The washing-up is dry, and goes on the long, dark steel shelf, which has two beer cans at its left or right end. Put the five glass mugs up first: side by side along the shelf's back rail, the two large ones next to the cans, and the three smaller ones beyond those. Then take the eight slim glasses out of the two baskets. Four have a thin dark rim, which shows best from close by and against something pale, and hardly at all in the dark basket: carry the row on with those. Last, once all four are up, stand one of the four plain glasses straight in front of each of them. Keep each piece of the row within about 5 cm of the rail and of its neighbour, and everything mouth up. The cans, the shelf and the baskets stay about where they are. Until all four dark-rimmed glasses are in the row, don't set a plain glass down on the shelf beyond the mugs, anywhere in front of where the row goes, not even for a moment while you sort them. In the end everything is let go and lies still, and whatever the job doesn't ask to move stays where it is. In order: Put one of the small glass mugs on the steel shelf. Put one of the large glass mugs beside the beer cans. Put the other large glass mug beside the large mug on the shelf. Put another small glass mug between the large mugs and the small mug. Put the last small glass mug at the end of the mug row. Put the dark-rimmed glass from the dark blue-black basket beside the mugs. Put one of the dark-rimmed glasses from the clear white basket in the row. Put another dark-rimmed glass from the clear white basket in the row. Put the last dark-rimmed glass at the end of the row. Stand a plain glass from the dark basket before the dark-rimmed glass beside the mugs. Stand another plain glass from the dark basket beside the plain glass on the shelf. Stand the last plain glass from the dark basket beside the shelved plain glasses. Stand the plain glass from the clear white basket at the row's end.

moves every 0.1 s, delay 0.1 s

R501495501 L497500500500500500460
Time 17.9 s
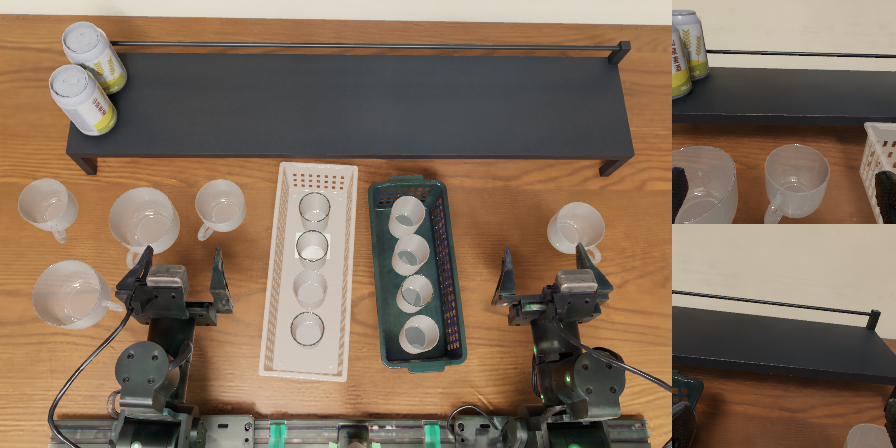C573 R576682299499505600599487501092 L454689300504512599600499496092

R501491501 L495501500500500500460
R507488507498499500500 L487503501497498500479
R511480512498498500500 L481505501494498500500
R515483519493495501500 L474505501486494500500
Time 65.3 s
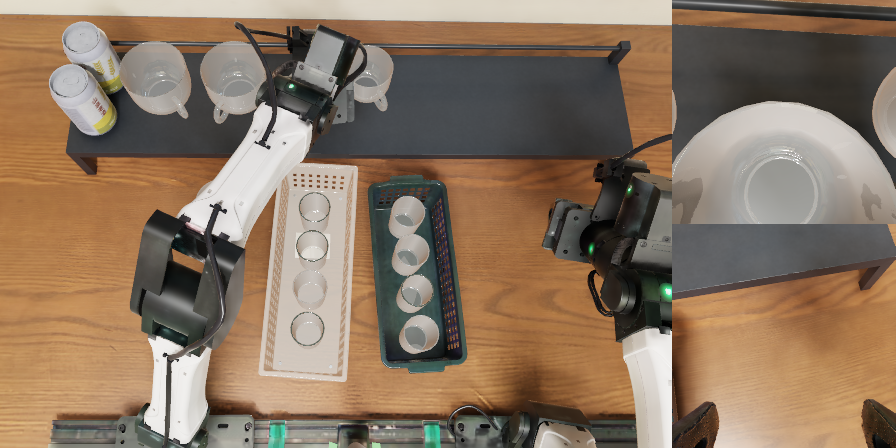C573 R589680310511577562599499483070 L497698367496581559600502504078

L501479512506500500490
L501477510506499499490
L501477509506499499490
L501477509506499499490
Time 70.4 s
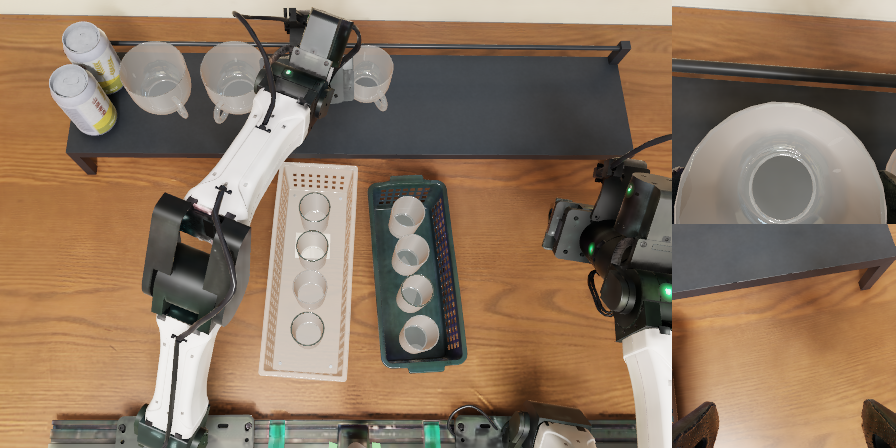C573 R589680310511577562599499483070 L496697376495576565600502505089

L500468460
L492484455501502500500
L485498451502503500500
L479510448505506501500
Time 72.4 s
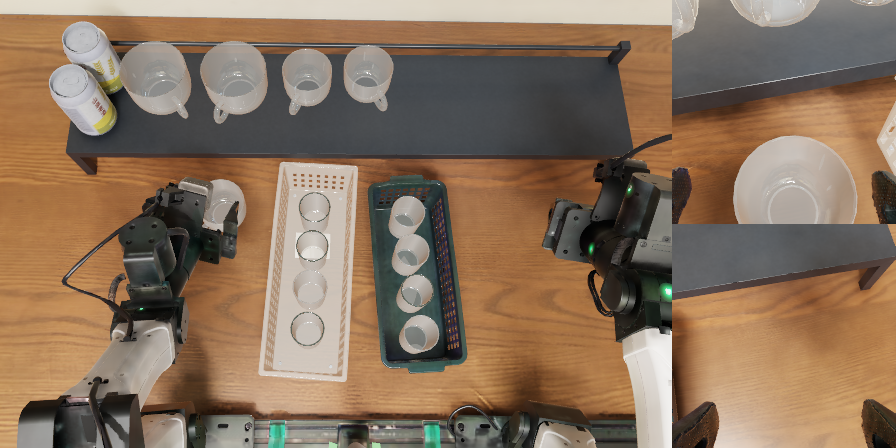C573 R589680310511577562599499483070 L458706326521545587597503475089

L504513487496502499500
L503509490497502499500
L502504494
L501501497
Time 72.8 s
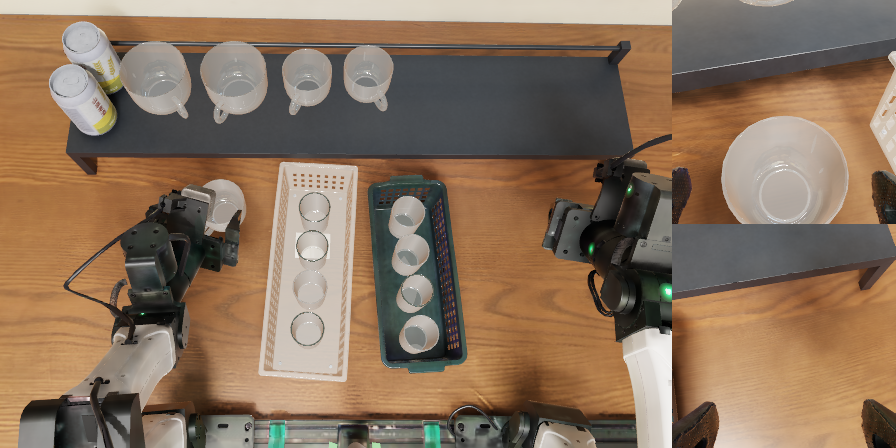C573 R589680310511577562599499483070 L459709323523547585596501473089

L501500498
hold
hold
hold
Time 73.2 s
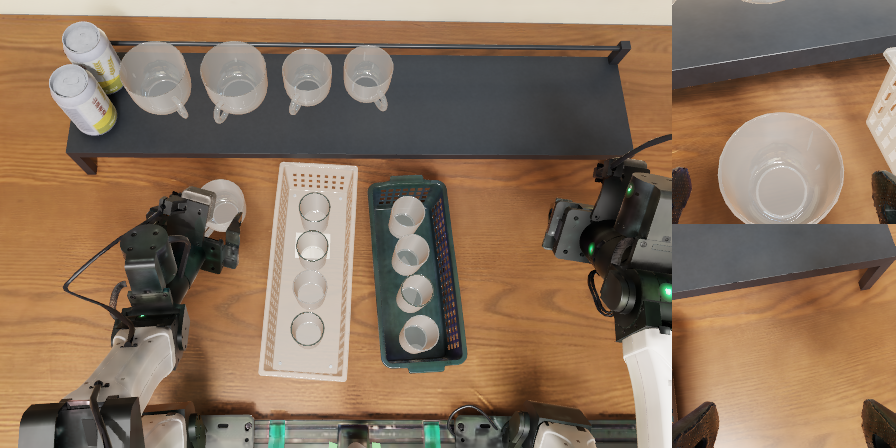C573 R589680310511577562599499483070 L459709323524547585596501472089

hold
L501503503
L502506506
L505513514501500500500
L508521520500501500500
L508526520
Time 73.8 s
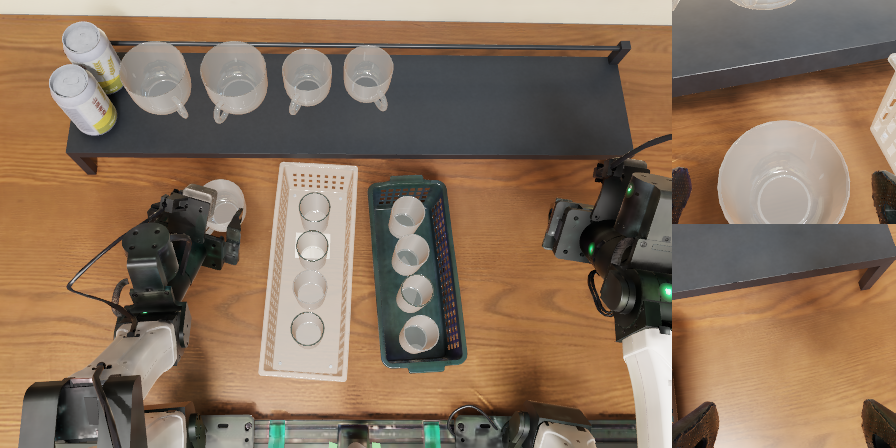C573 R589680310511577562599499483070 L459710325524545586596502472089

L506524520
L503516520
L503514518
L502510516
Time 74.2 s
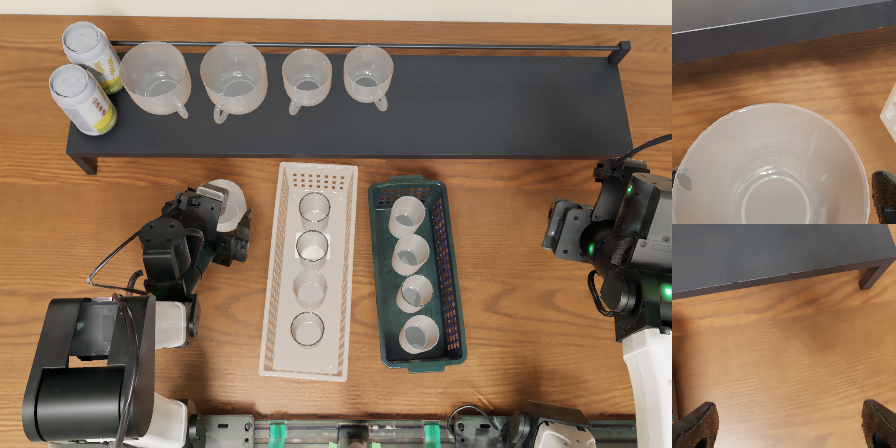C573 R589680310511577562599499483070 L462720328526547584595502470089

L502508515
L501503513502498499473
L501501510502498499473
L499501505500497499485
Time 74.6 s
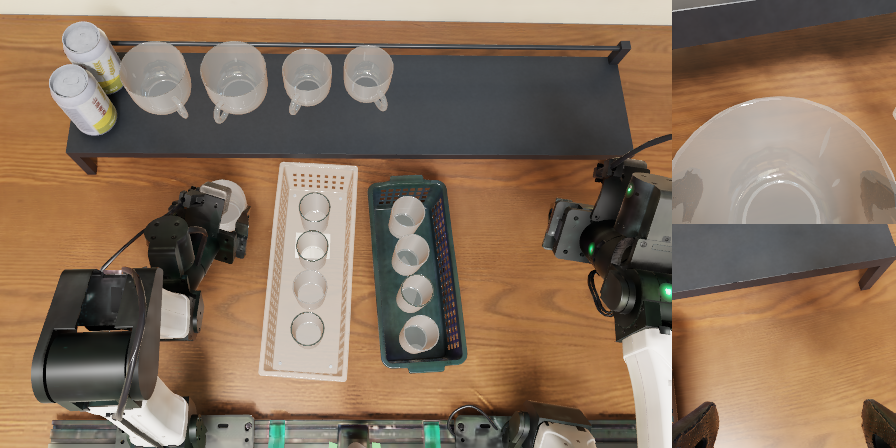C573 R589680310511577562599499483070 L462723330525547584595502470078

L497503500499497499485
L497498503499497499485
L499495506
L500482510
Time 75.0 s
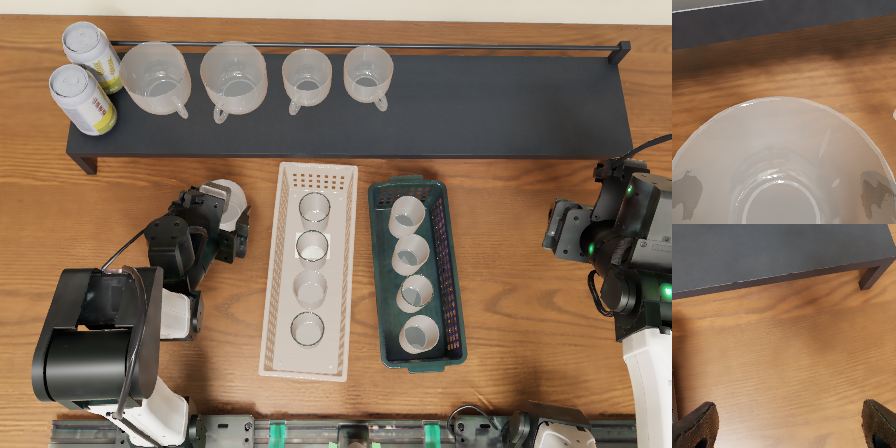C573 R589680310511577562599499483070 L462723330525548584595502470078

L500470514
L501448515504497499490
L502426519508497499490
L513409525512497500490
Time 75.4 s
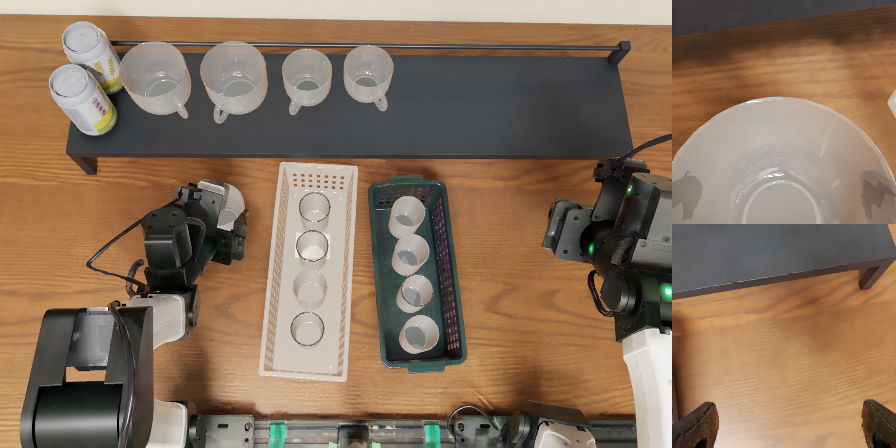C573 R589680310511577562599499483070 L461720328524557579596499472078

L522404527513496500490
L536420527511494499490
L543435526510491498490
L554455527508488498490
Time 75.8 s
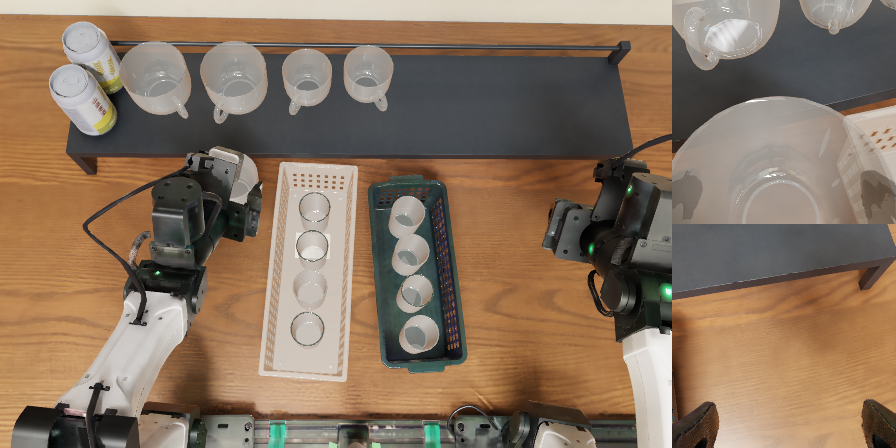C573 R589680310511577562599499483070 L471698332525553581595502470078

L559467528506485498490
L563477530505483498490
L562482530505481497490
L563480530506480497490
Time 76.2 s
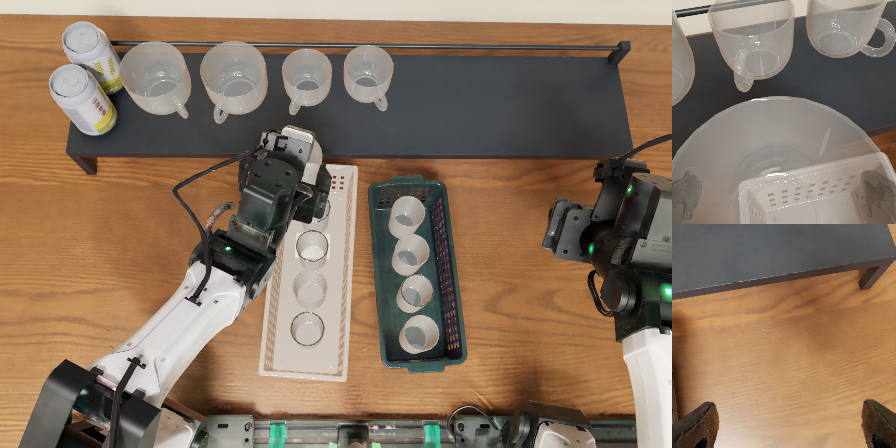C573 R589680310511577562599499483070 L496693337522552582596504473078

L564478529507480496490
L566476530508481495490
L567476530508482495490
L565477532508482495490
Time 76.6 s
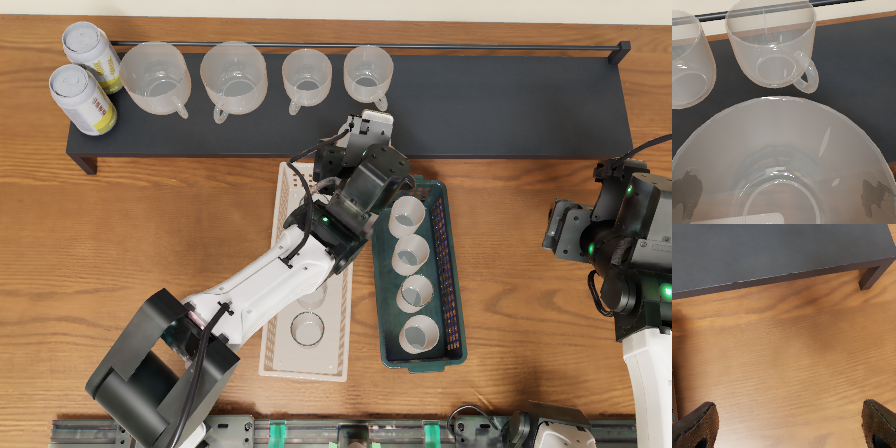C573 R589680310511577562599499483070 L517693342513553584598506481078

L564478534508483494490
L550480537509485494490
L538482538509486494490
L519489544508488495490
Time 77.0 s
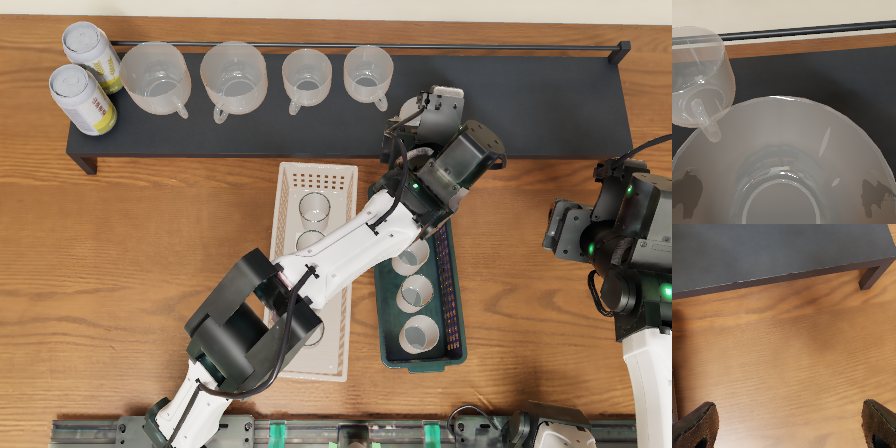C573 R589680310511577562599499483070 L541691352504553585600506492078

L508496550507490496490
L499506549506492497490
L494514547505493498490
L496512534504495499490
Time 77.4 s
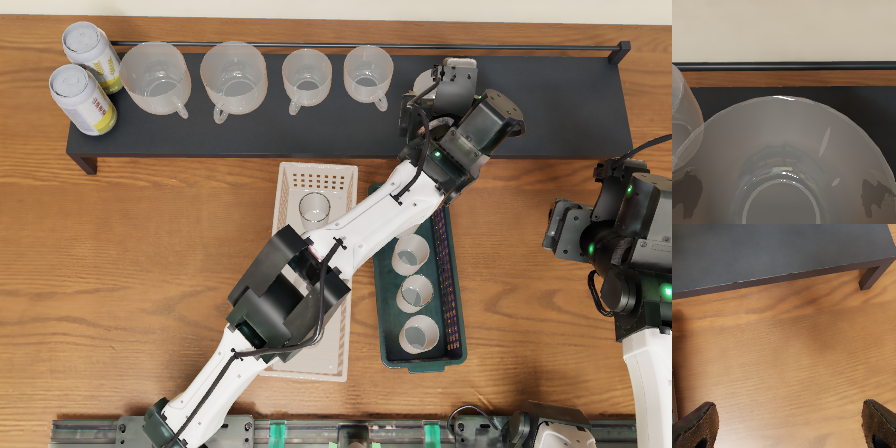C573 R589680310511577562599499483070 L545694365499550587600503499078

L502506524505497499490
L506495514505499498490
L507487510506499497490
L505487508505499497490
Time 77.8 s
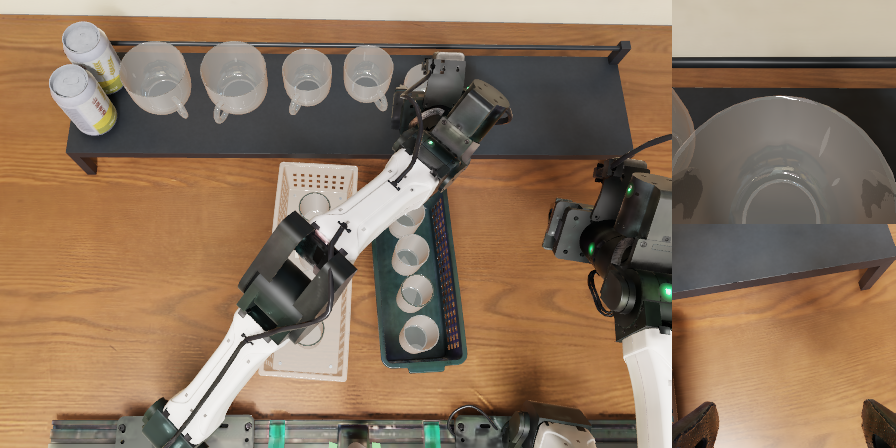C573 R589680310511577562599499483070 L544700371497551586600505501078

L505488508505498497490
L504488508505498497490
L504487508505498497490
L502491506504498499490
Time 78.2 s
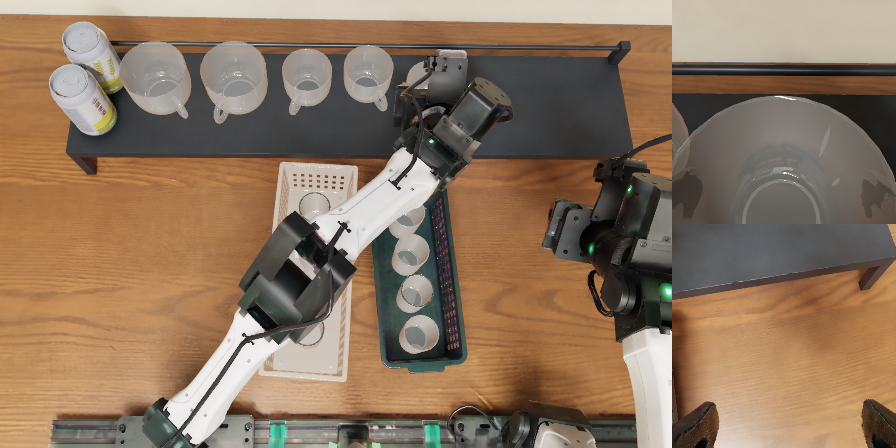C573 R589680310511577562599499483070 L545700372498550587600503500078

L500495504503498500490
L498499502
L498501501
hold
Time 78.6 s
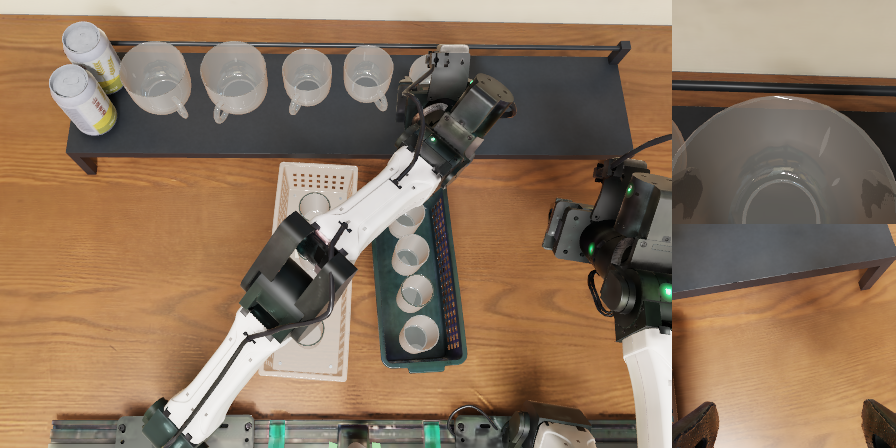C573 R589680310511577562599499483070 L546697373498547588600502501078

hold
hold
hold
hold
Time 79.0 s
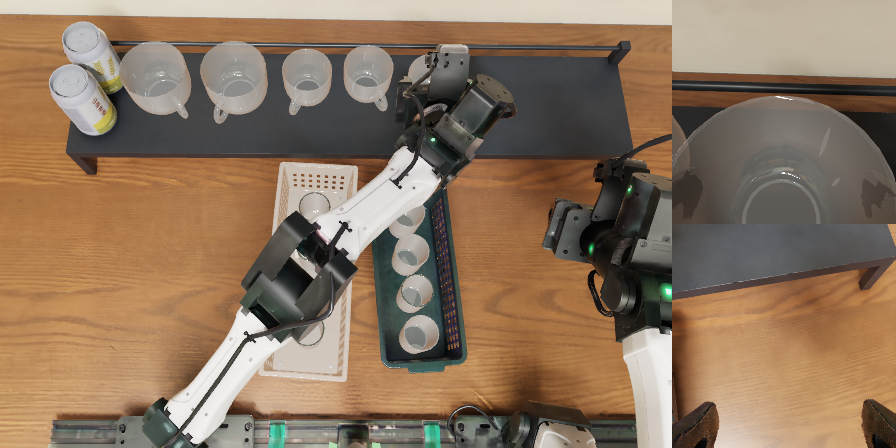C573 R589680310511577562599499483070 L545697373497547588600502502078

R497502499 L500501502
R494503498 L499503505
R487507494 L498505507500499499490
R480511490499499500500 L497506510
R472516484498498501500 L496506510
R468519481497498501500 L495505510
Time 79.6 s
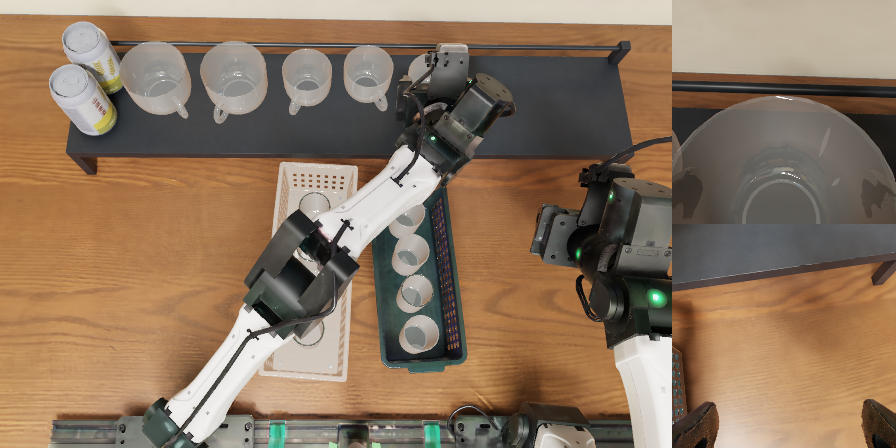C573 R584682309509578562599500487070 L545699375497546588600502503078

R461524476495497501500 L496504509
R458528473493497500500 L498502508500500498490
R457529472493498500500 L500501505
R458528473494499500500 L501500503
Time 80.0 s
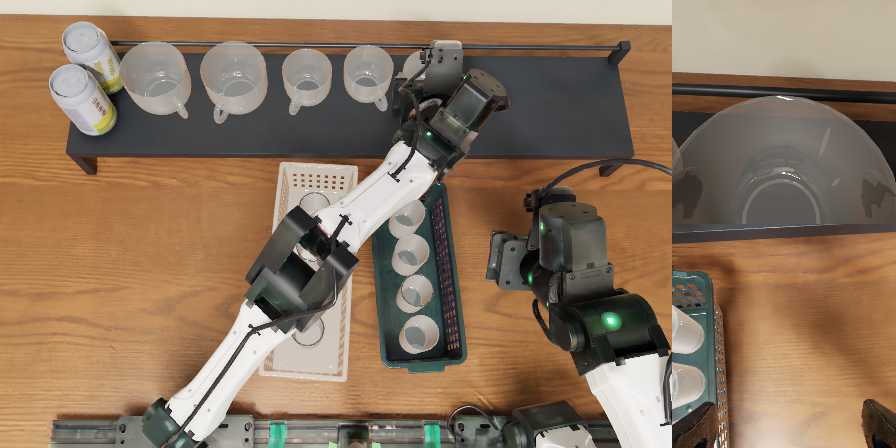C573 R568689302501581558600500498070 L544701378495546588600502504078

R460528473494499499500 L501500502
R460529473494500499500 L501500502
R464529475494501498500 L501500502
R468527477495502498500 L501500502
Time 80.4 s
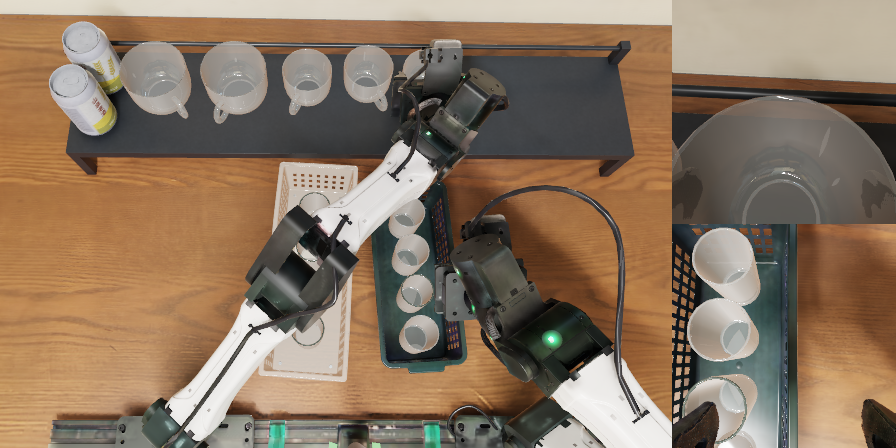C573 R550697293496585552600500508070 L544701378495546589600502504078

R475522483497504499500
R480518487499505499500
R488513492501506500500 L501500499500501499514
R493510495502506499500 L502498499500500500510
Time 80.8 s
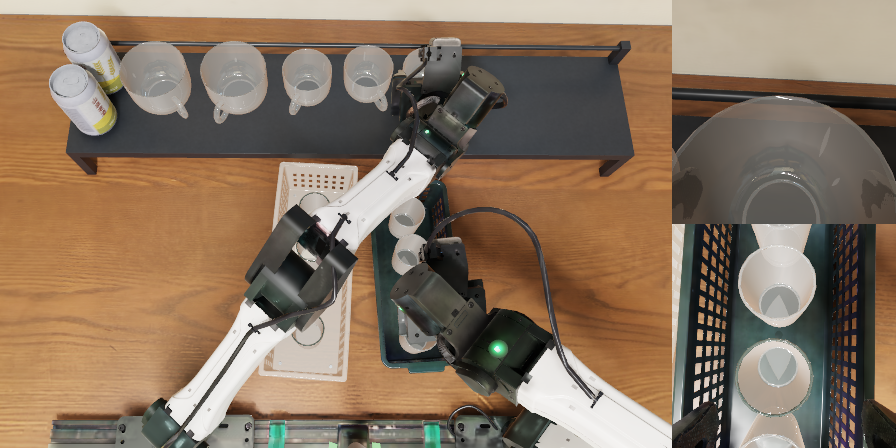C573 R540703288495588548599500510070 L544700378496546589600501504078

R499506498502505499500 L503486494501501499507
R501505500501504499500 L503475490502502499500
R503503501501502499500 L502475486
R502503500 L502472482
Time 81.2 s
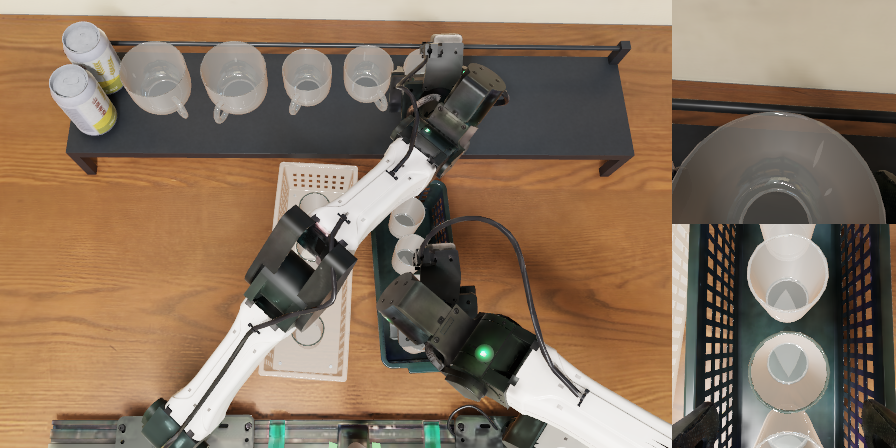C573 R538704286497588548600500506070 L544698379497545589600499503089

R502503500 L501463475
R502503500 L501459467
R502503500 L495462464
R502503500 L488466465
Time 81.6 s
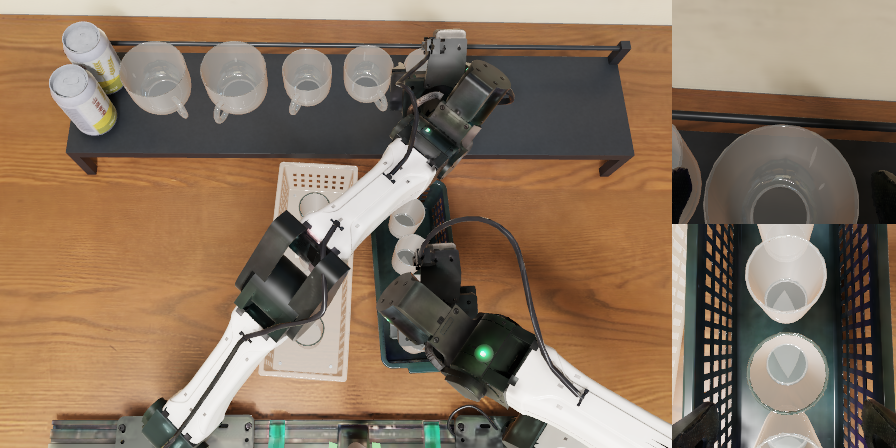C573 R538704286497587548600500506070 L544689374499544590600499502089

R501502500 L466478468498498500500
L449487470498497500500
L432496472495494501481
L420502476493493501481
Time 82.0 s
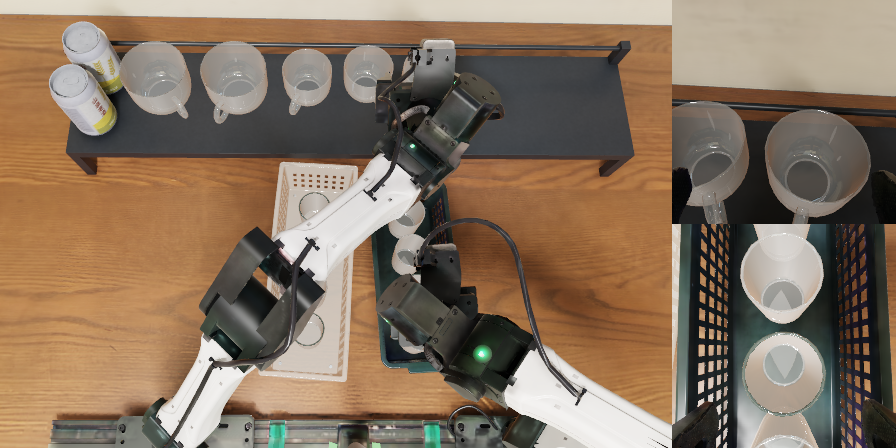C573 R539705286498587549600499505070 L535683365498545589600499503084

L418504476492491500491
L421507473491491499500
L425506469490491498500
L426506465489492498500
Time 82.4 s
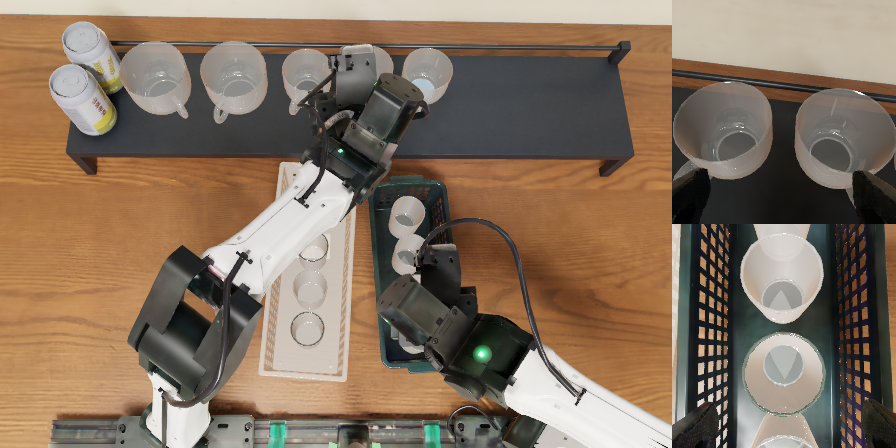C573 R539705286498587549600499505070 L507684360487551585599502515071

L426503462490492497500
L427501459490492496500
L428501456490492496500
L430503456490492496500
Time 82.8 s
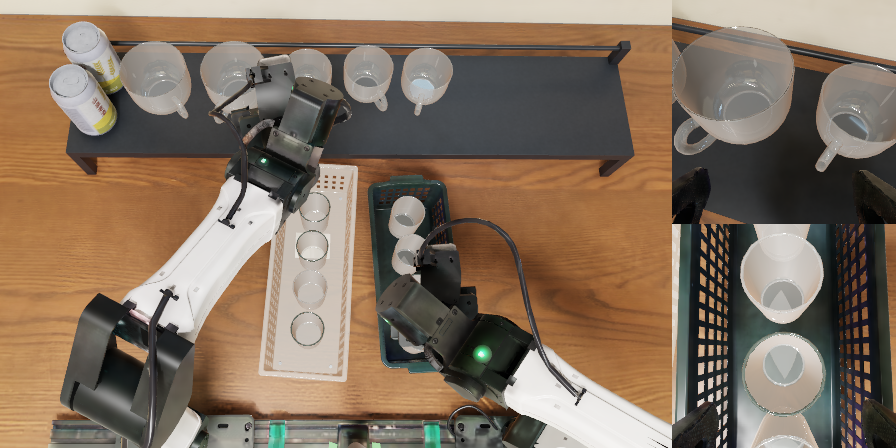C573 R539705286498587549600499505070 L480682351478559577596502526071

L432505455490493496500
L433507454490493496500
L435508452489494496500
L436508451489495496500
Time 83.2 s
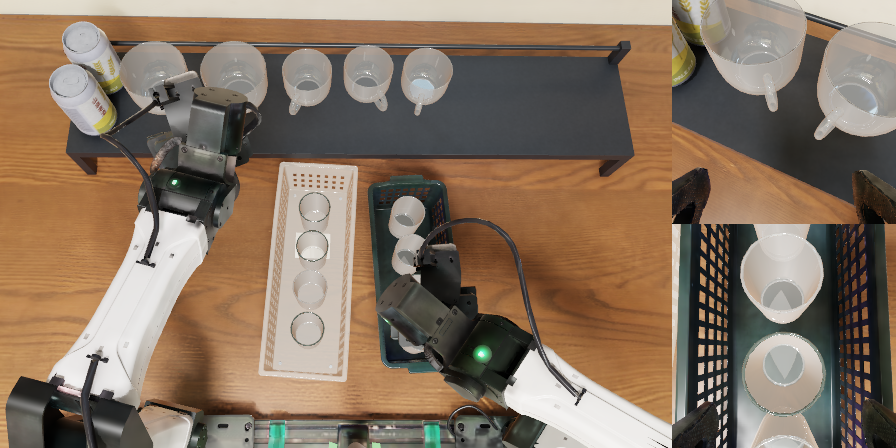C573 R539705286498587549600499505070 L454680340470566569592500540071

L438509451489496496500
L441510451489497496500
L444511452490499496500
L446511452491501496500
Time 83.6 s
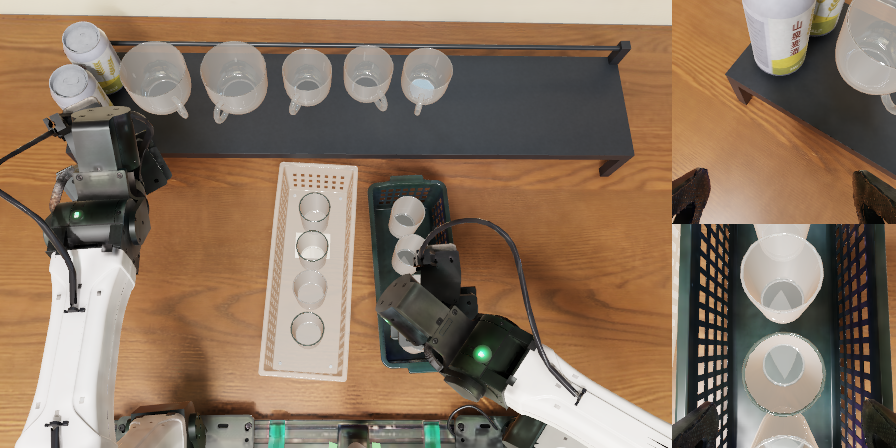C573 R539705286498587549600499505070 L428677327464572559585500552071

L457512457492505496500
L468513463494507497500
L485514475495509497500
L496514481495509497500
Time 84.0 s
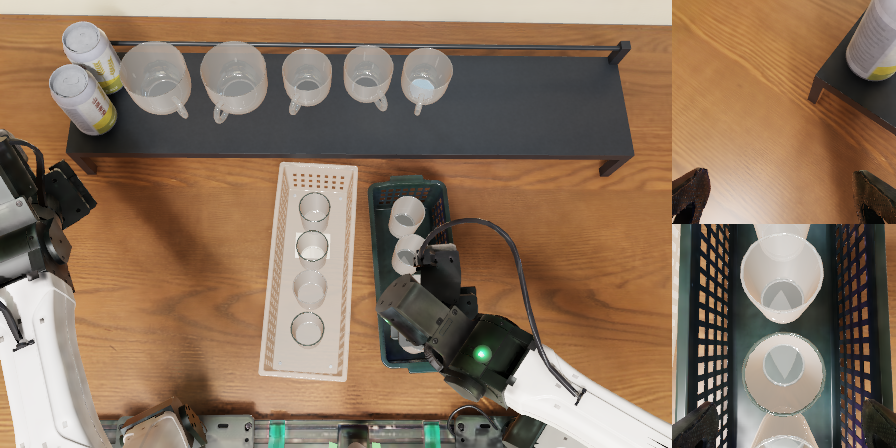C573 R539705286498587549600499505070 L409676316461574554582501558071

L506514488496509497500
L509513491497507497500
L511513493497505497500
L511513492497504497500
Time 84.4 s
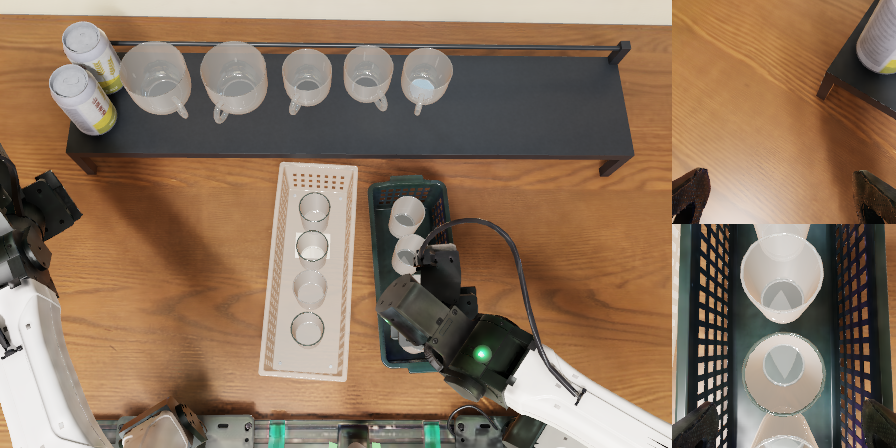C573 R539705286498587549600499505070 L405677313464575555585501553071

L510513492497503497500
L510513492497503497500
L508510493498502498500
L505506496
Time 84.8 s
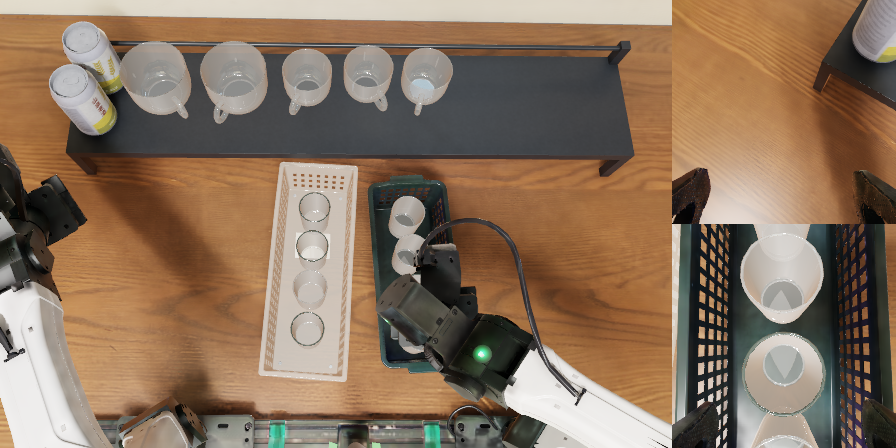C573 R539705286498587549600499505070 L406679312466577555586501551071

L503503498
L501502499
hold
hold
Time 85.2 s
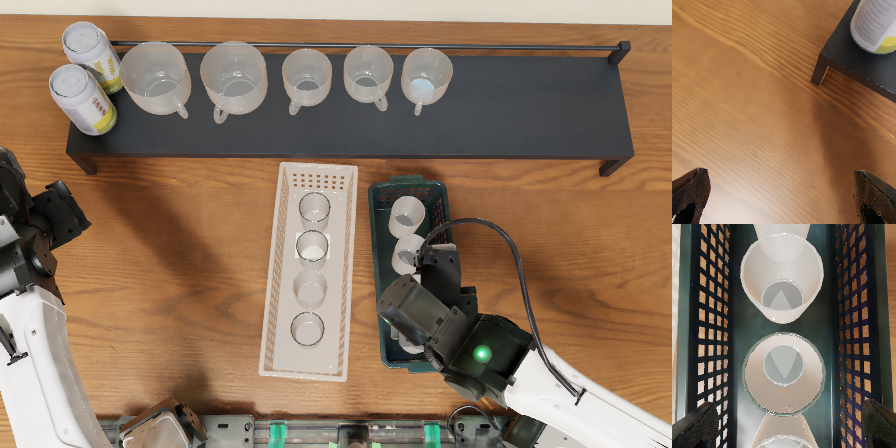C573 R539705286498587549600499505070 L407680311467577555586501551071

hold
hold
R499505502
R499509504
R500517507500501499500
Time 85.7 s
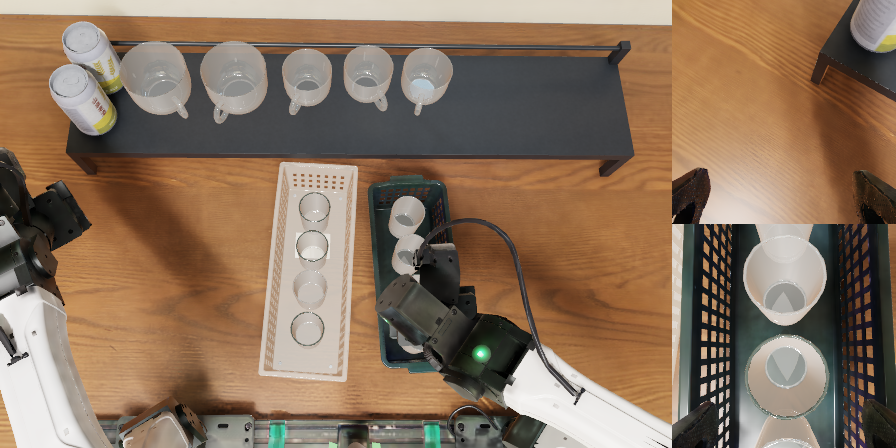C573 R538706287497587549600500505070 L407680311467577555586501551071

R502522509499502498500
R504522509
R505520508
R504516507
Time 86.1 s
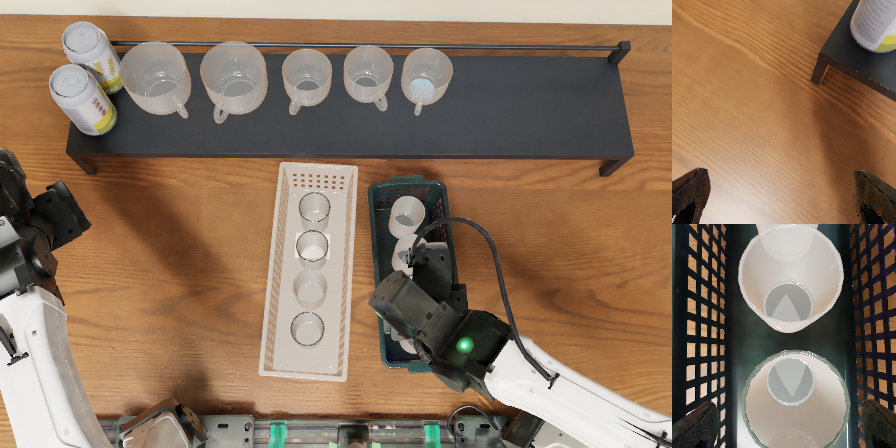C573 R537713289499587549600499504070 L407680311467577555586501551071

R504515506
R503512504499500499488
R503511504499499499488
R502507503499499500473
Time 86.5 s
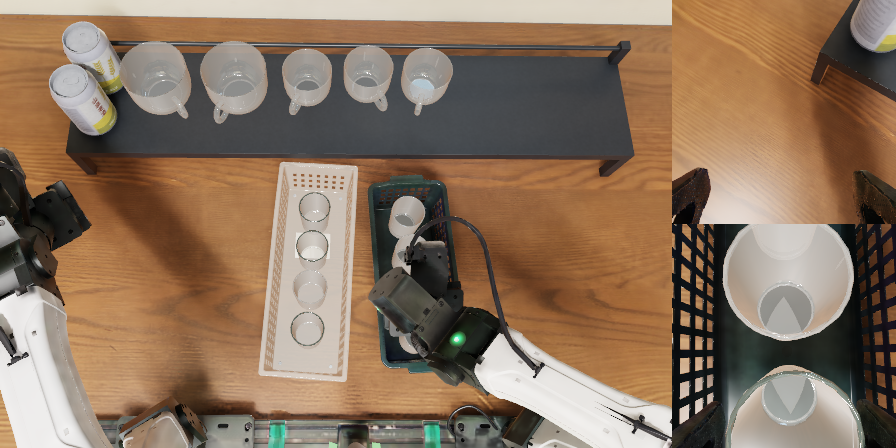C573 R538717291499587550600499504064 L407680311467577555586501551071

R503504501499500499478
R501501499499499500488
R499500498499498500488
R497496501499499500488
R496492505
R495477507
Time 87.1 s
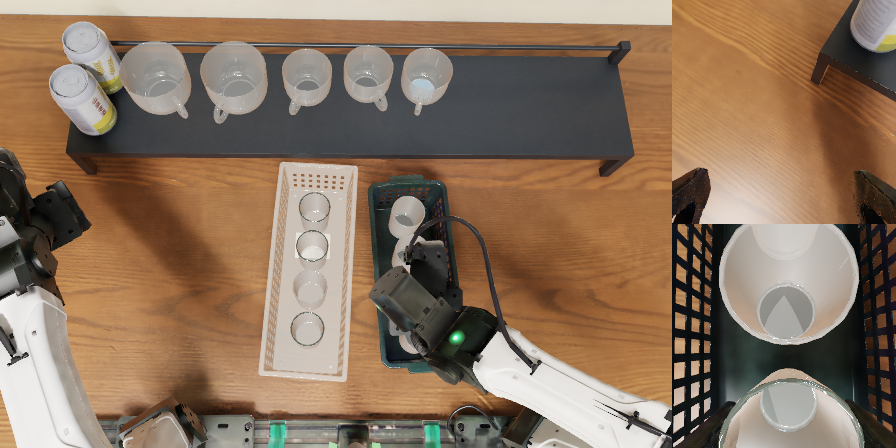C573 R538718292499587550600499504050 L407680311467577555586501551071

R493462508
R490439511503499503490
R488422514505499505490
R491422519506499507490
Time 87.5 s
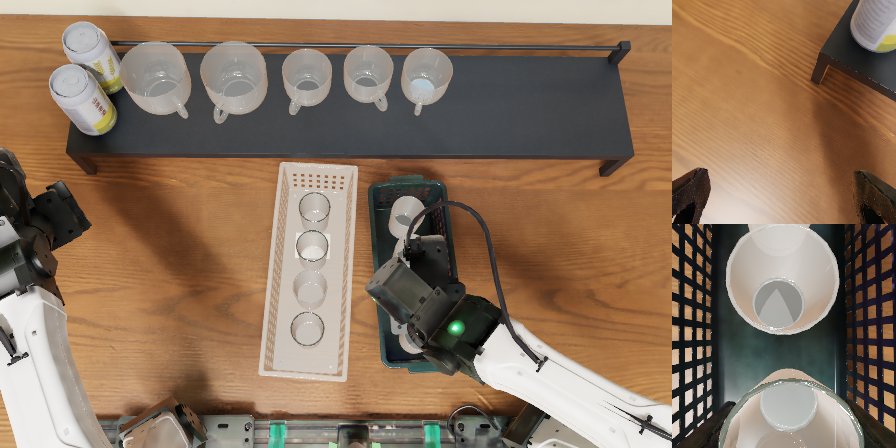C573 R538710290503590544600494506050 L407680311467577555586501551071

R493431524507500507490
R500453534505500505490
R504469543504499503490
R508481560502498501490
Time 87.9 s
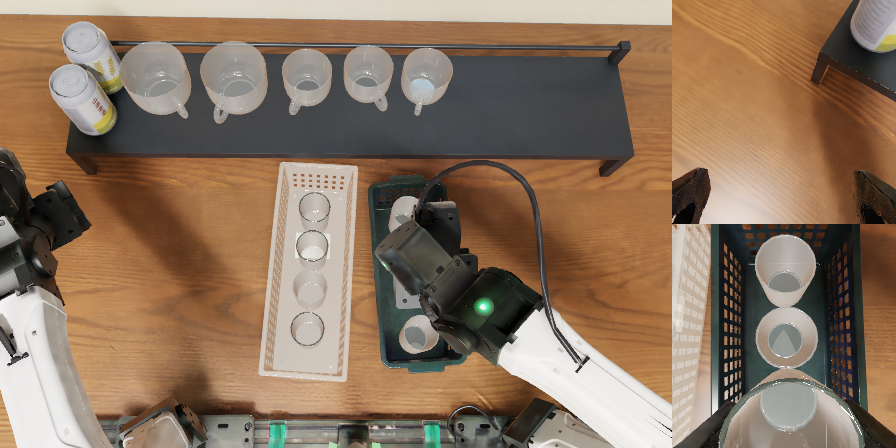C573 R538693298500588548600498503050 L407680311467577555586501551071

R509486572502496501490
R512485580503494502490
R514484581503493502490
R516483581503492501490
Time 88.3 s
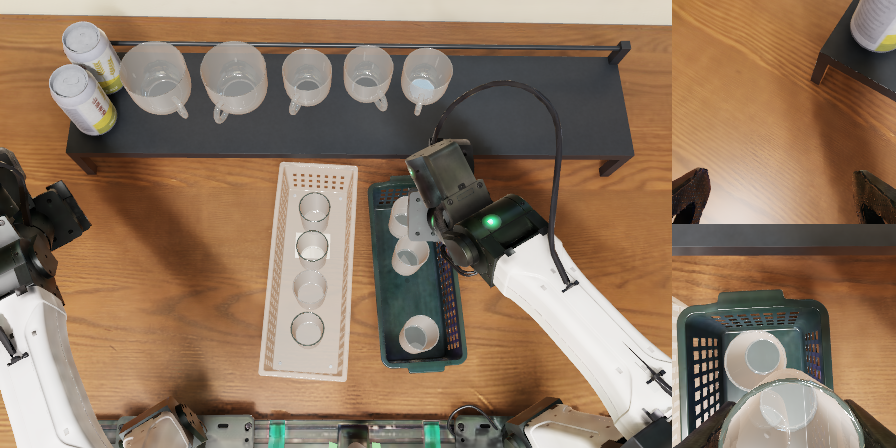C573 R544693321502589546600498501050 L407680311467577555586501551071

R517483581504492502490
R521482581504493502490
R525482580504493502490
R529482574504494501490
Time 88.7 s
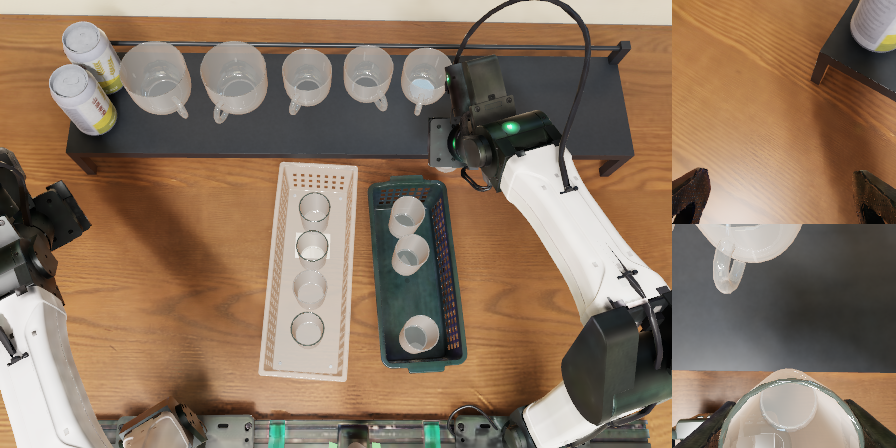C573 R552692347500589546600499503050 L407680311467577555586501551071

R532484568504494501490
R526488556504495501490
R520491547504495502490
R510495531503495502490
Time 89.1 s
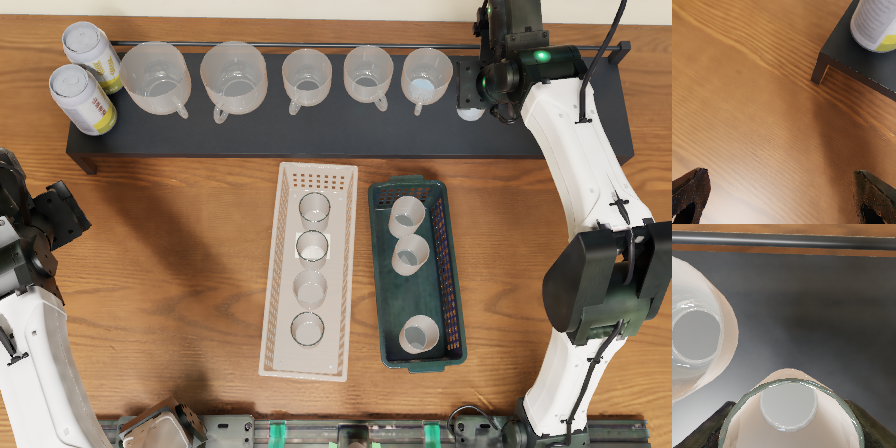C573 R563693368500588547600498504050 L407680311467577555586501551071

R504496523503496502490
R501493514503497502490
R501489509504498502490
R502486507504499502490
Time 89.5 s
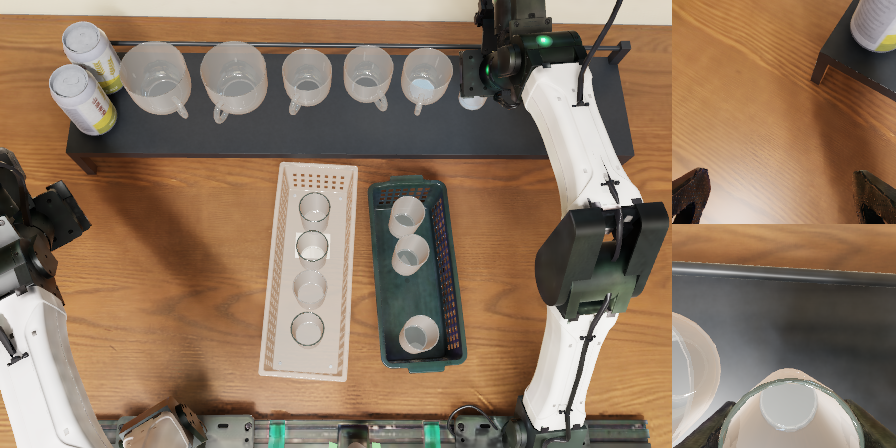C573 R564696373498589546600498507050 L407680311467577555586501551071

R503486507504499501490
R503486507504499501490
R503486507504499501490
R502487506503500501490
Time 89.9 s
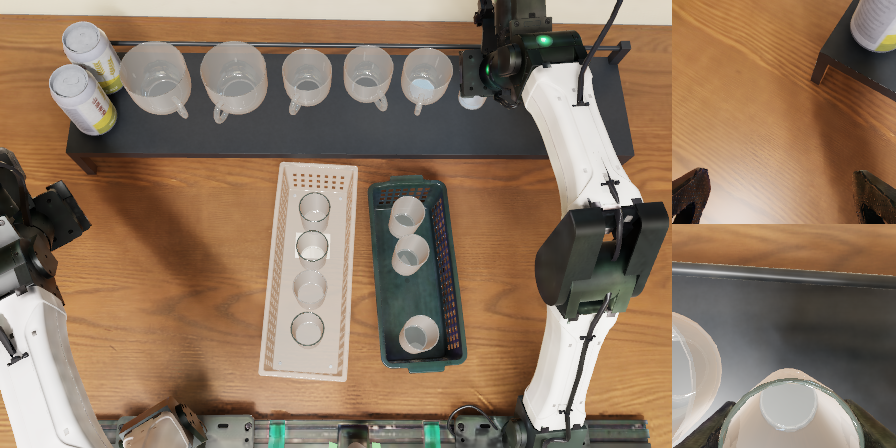C573 R564695374498588547600499508050 L407680311467577555586501551071

R502491504
R501496501
R500502499
R500503498
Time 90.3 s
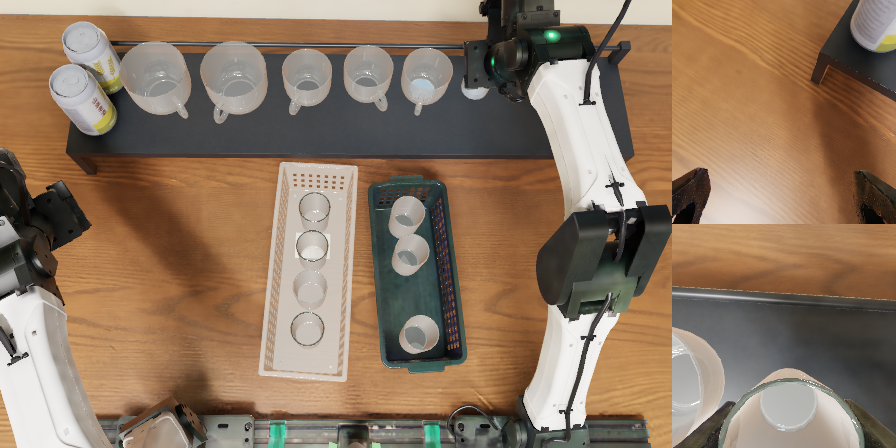C573 R565692375497587550600499508050 L407680311467577555586501551071

R500502499
hold
hold
hold
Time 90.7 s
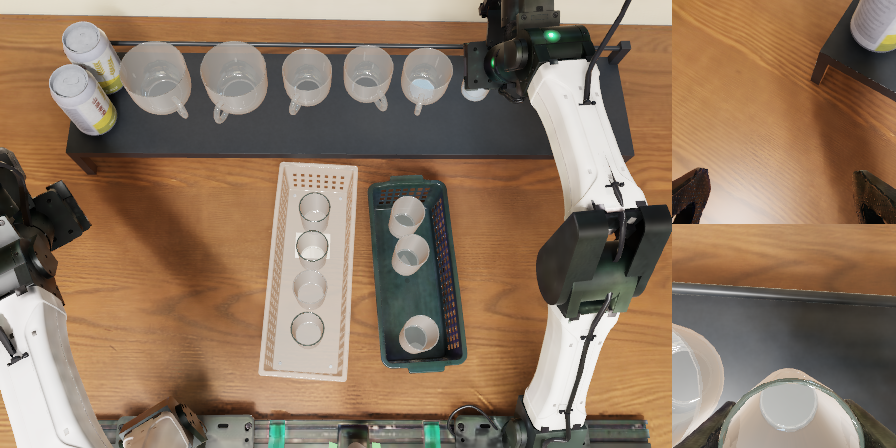C573 R565692375497587549600499508050 L407680311467577555586501551071

hold
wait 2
R500503503
R501507506
R501511509
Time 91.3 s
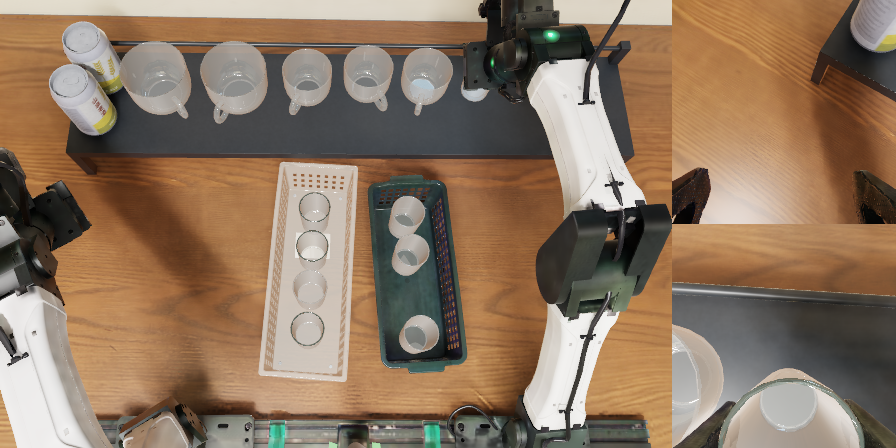C573 R565693375497587549600499508050 L407680311467577555586501551071

R501513510
R501510510
R501507510
R501504507502500500522
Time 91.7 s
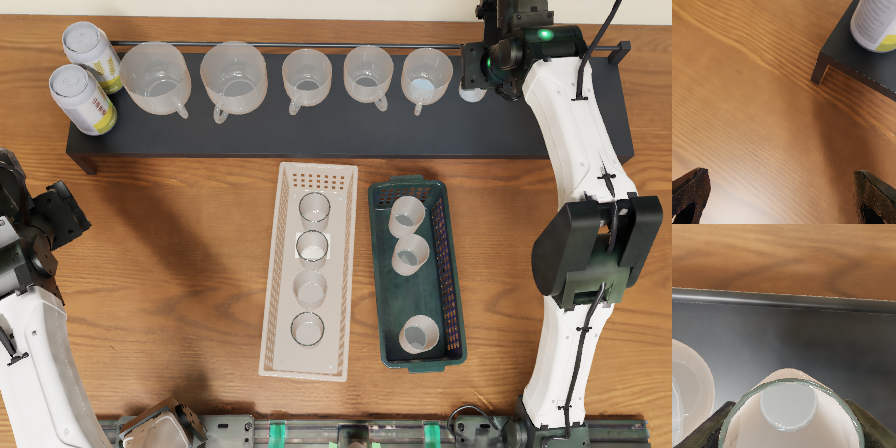C573 R565696378497588548600499507050 L407680311467577555586501551071

R501502505501499500522
R501488502503499501514
R501475501506499501500
R501474496505500501500
